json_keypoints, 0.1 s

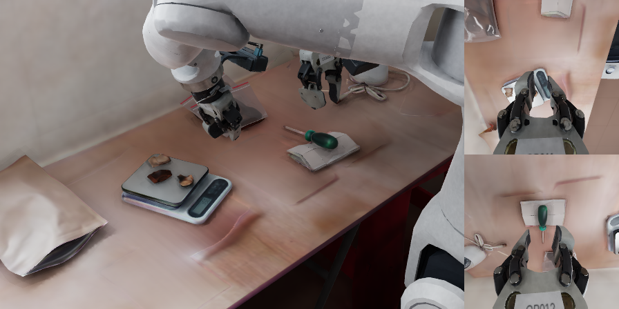R 437 -56 114, -26 3 -97, 11 99 0, 45. L 469 162 120, 0 -42 -91, -100 0 0, 23. Camera -253 815 732, 61 -56 -56, -67 -74 0
{"right": {"points": [467.8, -59.8, 229.9, 433.2, -88.1, 113.9, 440.4, -23.7, 114.2]}, "left": {"points": [469.1, 212.9, 228.8, 447.9, 162.2, 120.0, 490.5, 162.1, 120.1]}}

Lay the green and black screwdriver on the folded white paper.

{"right": {"points": [468.3, -59.9, 236.3, 433.6, -88.5, 120.1, 441.4, -22.4, 120.6]}, "left": {"points": [469.1, 213.1, 228.7, 447.5, 162.2, 120.0, 490.8, 162.1, 120.1]}}
